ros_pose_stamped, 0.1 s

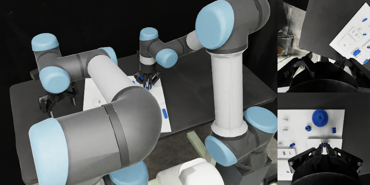R 488 -46 50, 0 0 -100, -33 -94 0, 11. L 341 370 208, 0 0 -100, 34 -94 0, 85. Camera -441 413 974, 67 -30 -68, -41 -91 0
right_pose: {position: {x: 0.4882, y: -0.0460, z: 0.0499}, orientation: {x: -0.986, y: 0.168, z: 0.001, w: 0.001}}
right_gripper: {position: 0.0110}
left_pose: {position: {x: 0.3415, y: 0.3700, z: 0.2085}, orientation: {x: 0.985, y: 0.172, z: -0.001, w: 0.001}}
left_gripper: {position: 0.0848}

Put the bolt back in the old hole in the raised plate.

right_pose: {position: {x: 0.4881, y: -0.0460, z: 0.0476}, orientation: {x: -0.986, y: 0.168, z: 0.001, w: 0.001}}
right_gripper: {position: 0.0000}
left_pose: {position: {x: 0.3415, y: 0.3702, z: 0.2086}, orientation: {x: 0.985, y: 0.172, z: -0.001, w: 0.002}}
left_gripper: {position: 0.0849}
